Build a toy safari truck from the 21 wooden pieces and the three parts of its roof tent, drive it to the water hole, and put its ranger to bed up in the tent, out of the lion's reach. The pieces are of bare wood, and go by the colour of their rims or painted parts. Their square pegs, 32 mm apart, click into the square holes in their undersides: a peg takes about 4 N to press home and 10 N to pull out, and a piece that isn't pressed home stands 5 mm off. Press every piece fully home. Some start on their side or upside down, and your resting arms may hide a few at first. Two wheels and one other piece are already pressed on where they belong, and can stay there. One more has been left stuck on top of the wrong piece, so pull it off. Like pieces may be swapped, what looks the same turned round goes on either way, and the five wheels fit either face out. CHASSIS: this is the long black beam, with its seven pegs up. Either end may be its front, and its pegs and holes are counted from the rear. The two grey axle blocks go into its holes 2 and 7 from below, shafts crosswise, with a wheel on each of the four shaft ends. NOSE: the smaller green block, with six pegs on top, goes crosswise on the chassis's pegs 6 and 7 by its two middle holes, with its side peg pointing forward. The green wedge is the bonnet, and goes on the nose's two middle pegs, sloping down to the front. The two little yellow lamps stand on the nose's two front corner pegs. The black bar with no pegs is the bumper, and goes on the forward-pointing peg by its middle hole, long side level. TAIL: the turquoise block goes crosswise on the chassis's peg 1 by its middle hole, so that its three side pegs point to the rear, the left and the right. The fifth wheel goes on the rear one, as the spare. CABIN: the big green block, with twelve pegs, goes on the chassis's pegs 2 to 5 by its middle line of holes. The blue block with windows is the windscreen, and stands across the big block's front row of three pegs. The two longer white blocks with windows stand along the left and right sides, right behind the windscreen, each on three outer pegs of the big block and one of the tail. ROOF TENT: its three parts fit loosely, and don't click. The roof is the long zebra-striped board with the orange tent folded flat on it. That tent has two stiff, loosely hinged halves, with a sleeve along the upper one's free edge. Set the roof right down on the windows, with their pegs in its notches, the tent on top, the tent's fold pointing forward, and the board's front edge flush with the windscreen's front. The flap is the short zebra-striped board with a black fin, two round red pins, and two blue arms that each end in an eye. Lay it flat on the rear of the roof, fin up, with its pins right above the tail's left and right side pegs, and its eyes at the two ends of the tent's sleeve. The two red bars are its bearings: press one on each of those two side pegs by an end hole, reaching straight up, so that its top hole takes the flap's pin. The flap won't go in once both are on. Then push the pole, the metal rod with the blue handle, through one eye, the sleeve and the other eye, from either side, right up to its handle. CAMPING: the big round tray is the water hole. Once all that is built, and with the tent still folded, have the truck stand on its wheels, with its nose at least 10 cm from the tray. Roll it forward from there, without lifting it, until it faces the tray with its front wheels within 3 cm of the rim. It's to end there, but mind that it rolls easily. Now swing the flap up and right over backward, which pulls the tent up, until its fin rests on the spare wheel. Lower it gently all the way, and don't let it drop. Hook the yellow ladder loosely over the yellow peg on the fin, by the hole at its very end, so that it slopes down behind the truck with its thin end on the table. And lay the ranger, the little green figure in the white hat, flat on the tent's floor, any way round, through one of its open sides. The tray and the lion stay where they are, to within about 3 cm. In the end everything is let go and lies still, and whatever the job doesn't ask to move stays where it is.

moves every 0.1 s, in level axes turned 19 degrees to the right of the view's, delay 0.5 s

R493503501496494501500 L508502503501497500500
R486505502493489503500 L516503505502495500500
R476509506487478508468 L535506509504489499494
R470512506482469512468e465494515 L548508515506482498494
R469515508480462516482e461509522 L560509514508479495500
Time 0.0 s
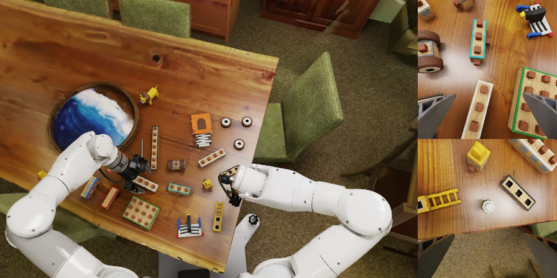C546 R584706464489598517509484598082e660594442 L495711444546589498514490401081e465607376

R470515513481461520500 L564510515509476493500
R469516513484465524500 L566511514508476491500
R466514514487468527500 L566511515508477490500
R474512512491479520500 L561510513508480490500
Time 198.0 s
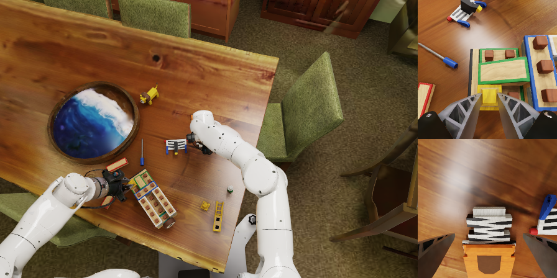C546 R533724513490597523409500458081e601621454 L480709438528585544583501444018e462608336

L502503497
L500500500500500500490
L500500500500500500514
L500500500500500500508
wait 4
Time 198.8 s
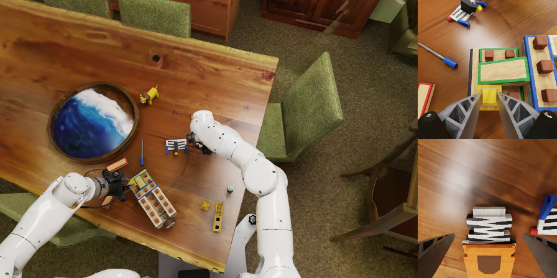C546 R533724513490597523409500458081e601621454 L480709438528586543583501444021e462608336

L499494496
L496487493
L497474489499504502511
L499463486498507504511
L524466493497518509507
L549475499495528512500
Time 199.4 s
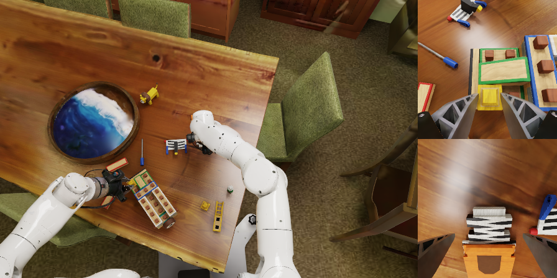C546 R533724513490597523409500458081e601621454 L480708438528585544583501444026e463605335

L566488506495531510500
L566500511497529510500e507474556
L567512510496527508500
L567516510496526506500
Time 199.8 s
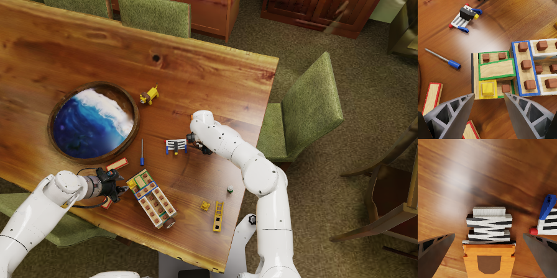C546 R533724513490597523409500458081e601621454 L481696434527588538575505434036e466594338

L565521510496524504500
L563523511496523503500
L561527511497522502500
L560529511497521502500
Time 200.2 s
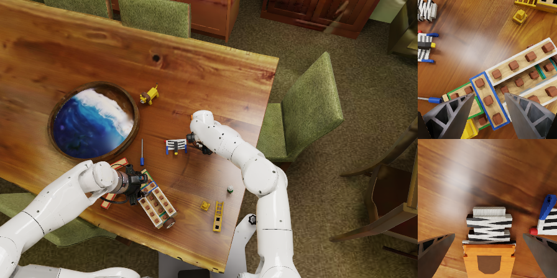C546 R533724513490597523409500458081e601621454 L508695437527594520540508409037e470586357

L554531509497518501500
L550532508498516500500
L534525506498510500500
L522516504499506500500
